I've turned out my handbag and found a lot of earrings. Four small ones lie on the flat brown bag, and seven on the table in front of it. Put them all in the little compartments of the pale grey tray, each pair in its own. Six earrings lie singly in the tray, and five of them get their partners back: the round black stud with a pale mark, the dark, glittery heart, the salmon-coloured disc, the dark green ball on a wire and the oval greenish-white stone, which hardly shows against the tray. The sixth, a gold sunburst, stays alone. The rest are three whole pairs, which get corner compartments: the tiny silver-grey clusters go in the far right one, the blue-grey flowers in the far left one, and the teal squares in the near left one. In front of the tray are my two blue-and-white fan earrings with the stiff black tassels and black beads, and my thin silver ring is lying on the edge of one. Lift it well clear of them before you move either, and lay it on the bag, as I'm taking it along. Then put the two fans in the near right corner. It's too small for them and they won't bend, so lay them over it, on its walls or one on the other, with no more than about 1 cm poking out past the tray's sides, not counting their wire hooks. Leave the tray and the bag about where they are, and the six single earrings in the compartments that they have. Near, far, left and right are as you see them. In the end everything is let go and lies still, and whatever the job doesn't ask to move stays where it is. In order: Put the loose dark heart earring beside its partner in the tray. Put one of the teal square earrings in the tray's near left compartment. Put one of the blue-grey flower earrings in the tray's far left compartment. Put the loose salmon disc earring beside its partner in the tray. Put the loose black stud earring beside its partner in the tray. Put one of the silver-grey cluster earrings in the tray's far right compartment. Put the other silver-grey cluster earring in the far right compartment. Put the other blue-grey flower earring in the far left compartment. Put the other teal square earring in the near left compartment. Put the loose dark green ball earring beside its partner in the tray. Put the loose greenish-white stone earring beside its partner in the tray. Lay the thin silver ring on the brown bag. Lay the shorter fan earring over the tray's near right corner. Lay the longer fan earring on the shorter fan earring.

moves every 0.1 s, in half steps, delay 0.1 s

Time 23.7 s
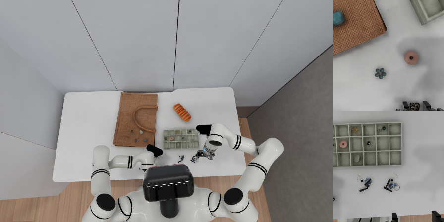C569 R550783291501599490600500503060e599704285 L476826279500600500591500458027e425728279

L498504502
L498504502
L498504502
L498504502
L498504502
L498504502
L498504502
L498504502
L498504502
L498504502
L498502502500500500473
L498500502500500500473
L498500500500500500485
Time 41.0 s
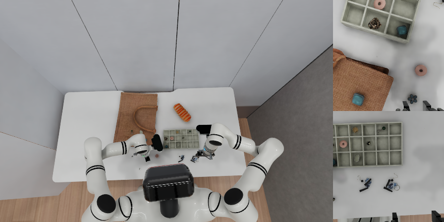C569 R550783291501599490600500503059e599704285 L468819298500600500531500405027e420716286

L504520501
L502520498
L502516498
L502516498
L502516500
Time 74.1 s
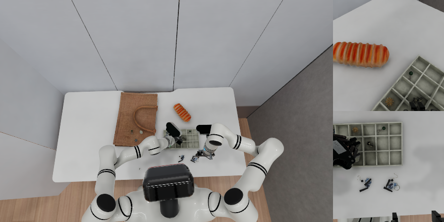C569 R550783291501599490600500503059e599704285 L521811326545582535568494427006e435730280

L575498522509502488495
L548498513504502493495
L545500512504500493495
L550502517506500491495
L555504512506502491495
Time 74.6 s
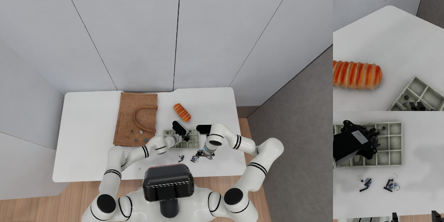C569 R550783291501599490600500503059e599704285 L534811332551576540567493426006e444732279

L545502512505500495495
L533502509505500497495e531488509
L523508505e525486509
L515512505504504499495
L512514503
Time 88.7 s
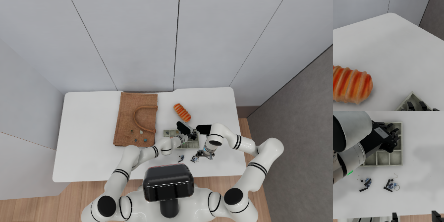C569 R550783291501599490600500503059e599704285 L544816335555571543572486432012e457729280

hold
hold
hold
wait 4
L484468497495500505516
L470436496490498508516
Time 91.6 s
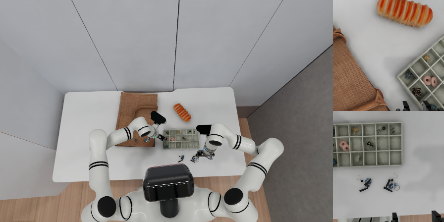C569 R550783291501599490600500503059e599704285 L485806325520598510579490440027e427704294

L450500493490496508500
L437498488487498512500
L420498491487496514500
L450498493490496508500
L451500491490496508500
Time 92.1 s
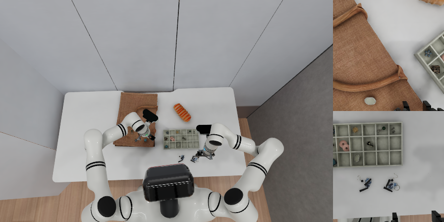C569 R550783291501599490600500503059e599704285 L472806324511599502581492442027e424702293

L439498487488498510500
L431498489489496514500
L448498493492496510500
L460498493492498507500
L464498494493498505500
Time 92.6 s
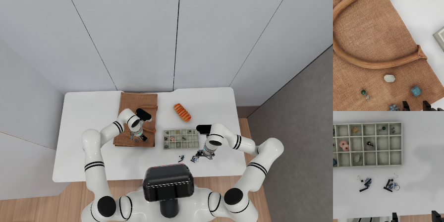C569 R550783291501599490600500503059e599704285 L459806321503600494582494443027e422701293

L468498495493498505500
L473500494495498505500
L479500493495498503500
L483500494495498503500
L483500494
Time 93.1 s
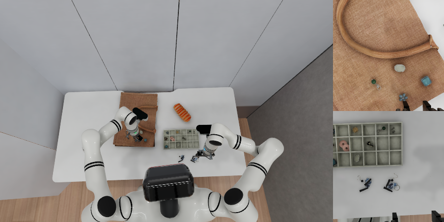C569 R550783291501599490600500503059e599704285 L452806321499599489583495445027e422701293

L485500495497500503500
L483500494
L487498495497500503500
L493498496
hold
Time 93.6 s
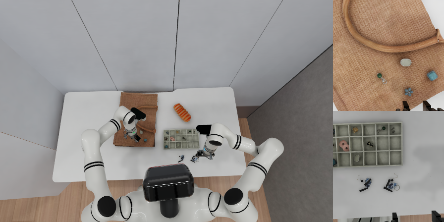C569 R550783291501599490600500503059e599704285 L449806320496599488583497445027e422701293

hold
hold
L504520501502496500500
L505536503504494501500
L504540501504494501500
L502526500504494501500
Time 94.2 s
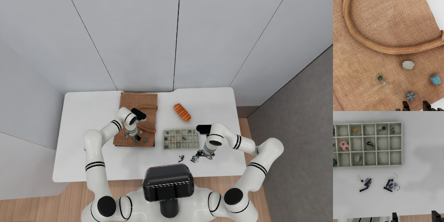C569 R550783291501599490600500503059e599704285 L450811321496599490585498448027e423703293

L500520500
L500520500
L500520500
L500518500
L500518500
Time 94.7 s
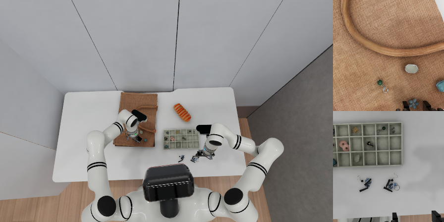C569 R550783291501599490600500503059e599704285 L450815321496600491586499449027e425706292

L498518500502498500500
L498512498
L498508498
L500506498
L500506498500500500473
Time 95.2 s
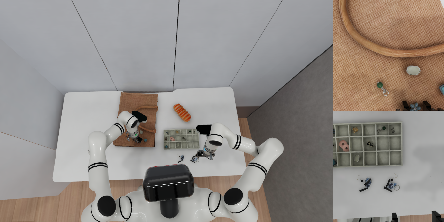C569 R550783291501599490600500503059e599704285 L450817321496600492586500449027e425708292

L498504498500500500473
L498502500500500500484
L498502500500500500484
L498502500500500500484
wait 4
L513476505
L527452508504500499490
L555458520509500496490
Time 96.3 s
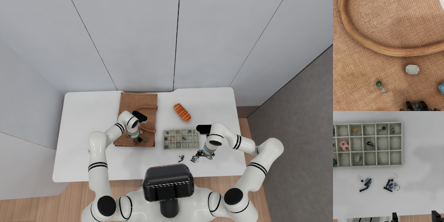C569 R550783291501599490600500503059e599704285 L453814321496600493587500450016e427707293

L566480525509502496490
L573490522510502494490
L575494520510502494490
L575496520509502496490
L577498521508502493490
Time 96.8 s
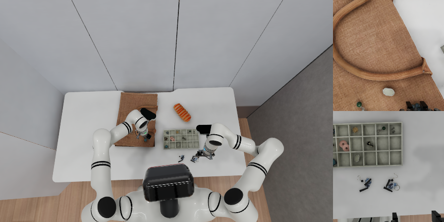C569 R550783291501599490600500503059e599704285 L467812326499600500587501450016e432705294

L577498521510502494490
L575498520509502496490
L576498518509504496490
L571500520510502494490
L564502516507502495490
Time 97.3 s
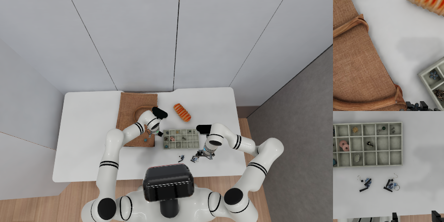C569 R550783291501599490600500503059e599704285 L484812331503600508586501450016e444707295

L552504513505500497490
L545502510505500497490
L536500506
L526506504503502497490
L518512502
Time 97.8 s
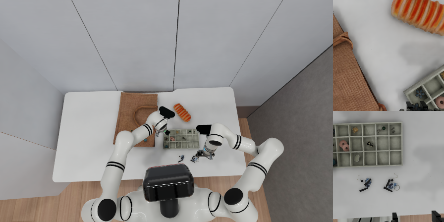C569 R550783291501599490600500503059e599704285 L495813334506599512586501449016e453709293

L512514501
L510512500502498498490
L514510501
L510510500
L508508500500500500514
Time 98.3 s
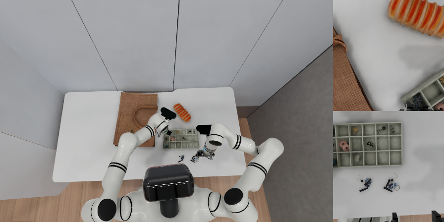C569 R550783291501599490600500503059e599704285 L496817335506599514586501450016e456711292

L511504498500500498507
L508502500
hold
hold
L504498499
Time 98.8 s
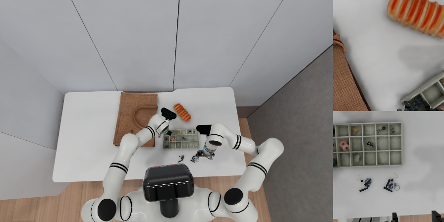C569 R550783291501599490600500503059e599704285 L497818335507599514586501450023e457712291

L504498499
L502498498
hold
hold
hold
hold
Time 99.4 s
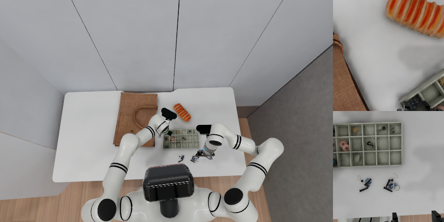C569 R550783291501599490600500503059e599704285 L498818335507599514586501450023e455711292

L491470496496492501505
L480442489491484502505
L458446487489478502500
L443466479485474501500
L451484481487482501500
L451490481489480502500
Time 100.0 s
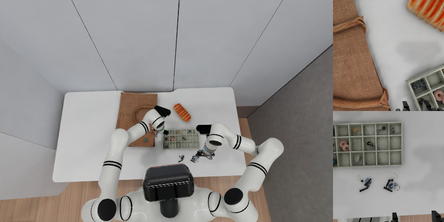C569 R550783291501599490600500503059e599704285 L488808331504600505594498466027e447705295

L443492471485472501500
L449494479489480502500
L453494482489480502500
L454494478488478499500
L449496479489480502500
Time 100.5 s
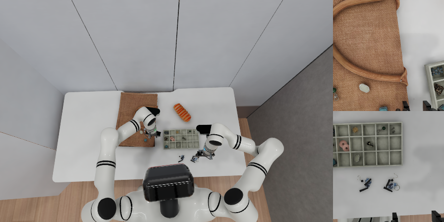C569 R550783291501599490600500503059e599704285 L478807326504600496599496485027e438704296

L470498487494488501500
L478498489494490501500
L478496487494490501500
L476496489494490501500
L480498489496492499500
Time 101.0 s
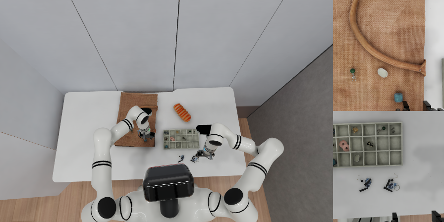C569 R550783291501599490600500503059e599704285 L470806322504599490600496496027e432703295

L483498492496492499500
L485498493496494501500
L487498493496494501500
L485498493496492501500
L487498495498494500500
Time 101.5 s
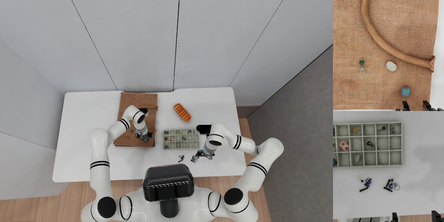C569 R550783291501599490600500503059e599704285 L466805320504599487600496503027e430703295

L492500498
hold
hold
hold
L501520504
L500536508
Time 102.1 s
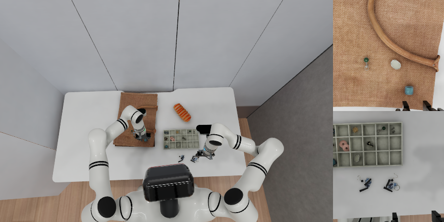C569 R550783291501599490600500503059e599704285 L465806321505599487600496504027e429704294

L501538504
L500526502
L500522502
L500522502
L500520500
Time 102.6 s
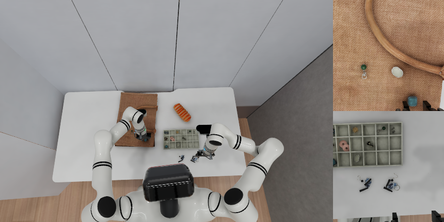C569 R550783291501599490600500503059e599704285 L465813322505599487600496504027e432708294

L500518498
L498516500
L498516500
L500512500
L500510498
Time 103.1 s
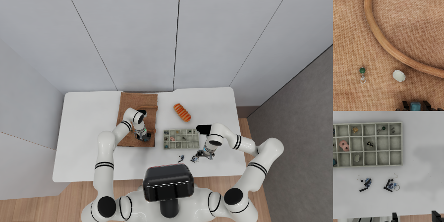C569 R550783291501599490600500503059e599704285 L465817322505599487600496505027e435711293

L500508498
L500504498500500502472
L500502498500500502472
L502502498500500500484
L500500500500500500484
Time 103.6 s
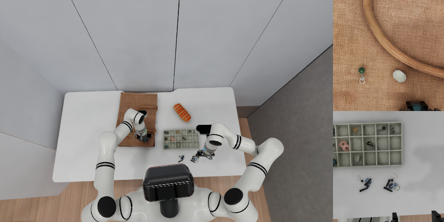C569 R550783291501599490600500503059e599704285 L465818322504599487600496505017e436711293

L500500500500500500484
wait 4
L511478498
L521456496502500500490
L544464495506502501490
L561482491509504504490
L564492489508504502490
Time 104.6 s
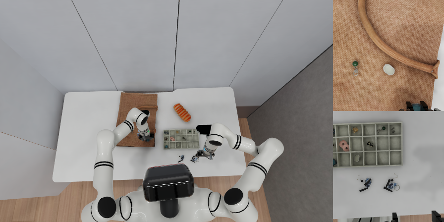C569 R550783291501599490600500503059e599704285 L472812320503599490600498507017e437708294

L566496488506504501490
L566500490507502504490
L568500486508504502490
L560506486506504501490
L551508491506504501490
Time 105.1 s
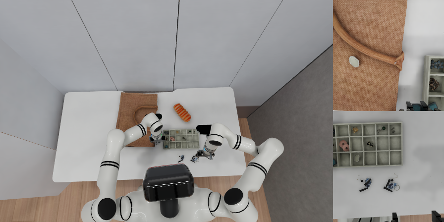C569 R550783291501599490600500503059e599704285 L487812318501600495600499506017e445707295

L545508491506502501490
L536506494
L526506495
L517510498502502500490
L513512499
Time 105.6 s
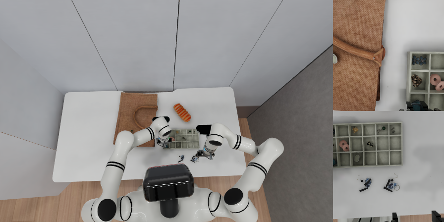C569 R550783291501599490600500503059e599704285 L496814316500600498600500505017e454709293

L508514500
L508514500502500500490
L508514500
L506510499
L502508500502500500514
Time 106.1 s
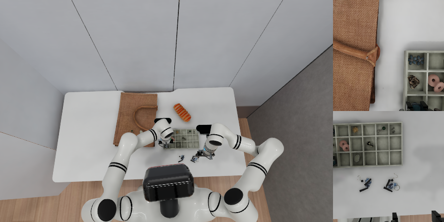C569 R550783291501599490600500503059e599704285 L497817316500600499600500505017e456711292

L502506500502500500507
L502504498
hold
hold
hold
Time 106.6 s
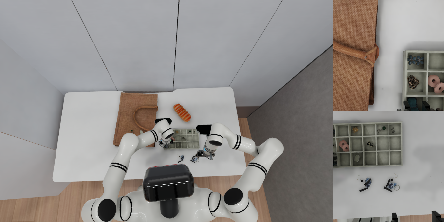C569 R550783291501599490600500503059e599704285 L498818316500600500600500505024e456710292

L485470505500502500500
L471438510500504502500
L446450523499506504500
L436474529502508502500
L429488526499504504500
L427492525499504504500
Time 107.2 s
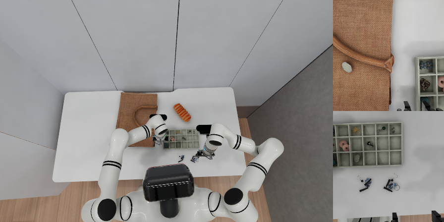C569 R550783291501599490600500503059e599704285 L487810320498600500600502499024e447705295

L427494523499504504500
L426494523499506504500
L456496513
L456498513500500502500
L443496518500504502500
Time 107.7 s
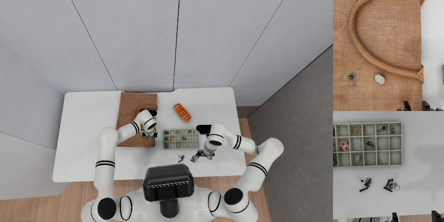C569 R550783291501599490600500503059e599704285 L472808325495600500600505494024e437703296

L427494527500504502500
L456496515
L456496515500500502500
L445496517500506502500
L434496523499504504500
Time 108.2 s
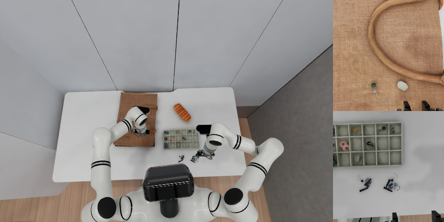C569 R550783291501599490600500503059e599704285 L459807330494600500599506488024e431702295

L454496515
L467496511
L470498508500502500500
L470498508
L476498507500502502500
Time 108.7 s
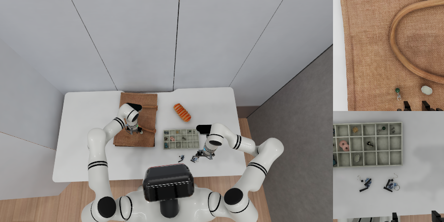C569 R550783291501599490600500503059e599704285 L448807333492600500599508485024e427702294

L480498508
L485498505
L487498503
L485498503
L485498503500500500500
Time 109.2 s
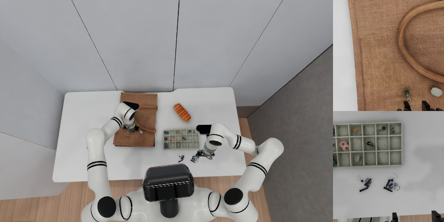C569 R550783291501599490600500503059e599704285 L444806335491600500598509484024e426701294

L489498504
L496500501
hold
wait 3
L501518504
L500534508
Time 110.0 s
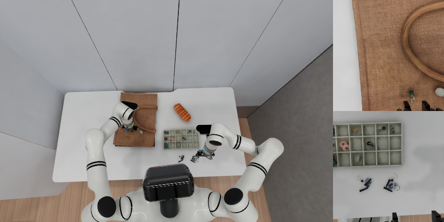C569 R550783291501599490600500503059e599704285 L442807336491600500598509484024e426703294

L503540507
L503528503
L504522501
L503520503
L502518500
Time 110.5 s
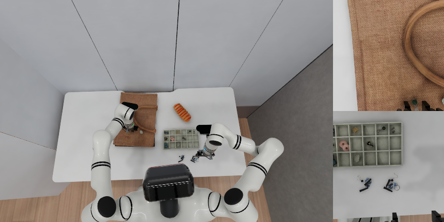C569 R550783291501599490600500503059e599704285 L442814337491600500598509484024e431707293

L504516501
L504516501
L504514501
L504508501
L503506503
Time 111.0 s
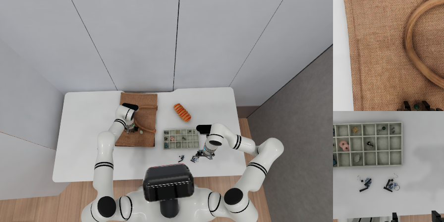C569 R550783291501599490600500503059e599704285 L442818337491600500598509484024e434711293

L503506503
L504502501500502500476
L504500501500502500476
L502500500500500500488
L502498500500500500492
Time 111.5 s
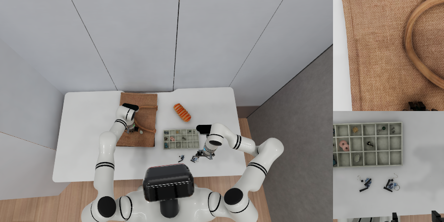C569 R550783291501599490600500503059e599704285 L442819337491600500598509484008e436711293

L502498502500500500492
L502498502500500500492
hold
hold
hold
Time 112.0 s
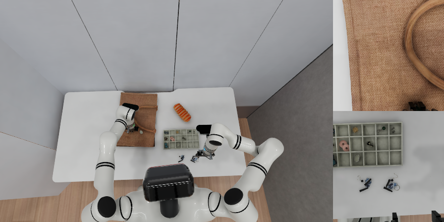C569 R550783291501599490600500503059e599704285 L442819338491600500598509484008e435711293

hold
L520476500503504497492
L541450501505508495492
L551460503508514491492
L558482504510516492492
L567494502510516490492
L545498501508510493492
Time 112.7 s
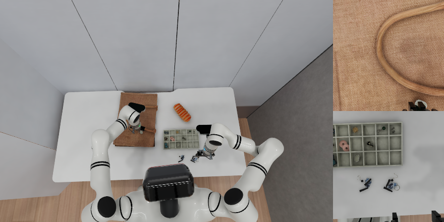C569 R550783291501599490600500503059e599704285 L458812337499600507597503475008e430706294

L546498504508510493492
L558498504510512492492
L575498502511514488492
L551500501508512491492
L549500500508510493492
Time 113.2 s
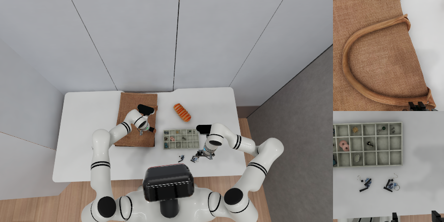C569 R550783291501599490600500503059e599704285 L471811338507599513594498467008e430706294

L561500503510512492492
L578500500511516488492
L551502499508510491492
L551502499508510493492
L563500501508514491492
